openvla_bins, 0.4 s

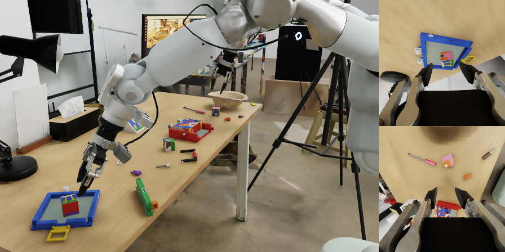R 126 -165 1491, -30 88 36, 85 42 -31, 46. L -277 152 812, -48 87 12, 37 32 -87, 63. Camera 484, 0 -94 -33

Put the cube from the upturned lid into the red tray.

128 128 128 128 128 128 121 125 130 124 127 127 128 165
